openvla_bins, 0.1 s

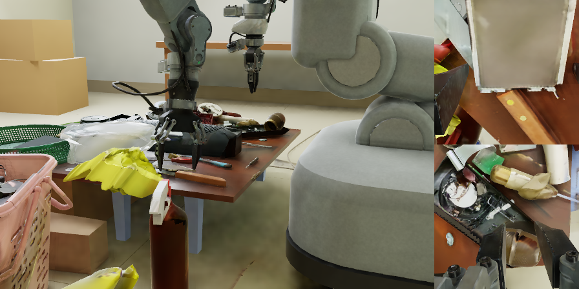R 107 -166 1440, 0 97 25, 36 -23 90, 25. L -86 51 1045, -7 100 4, 83 4 56, 80. Camera 318, 0 -97 -24

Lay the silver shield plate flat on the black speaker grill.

128 128 128 128 128 128 66 128 128 128 128 128 128 205
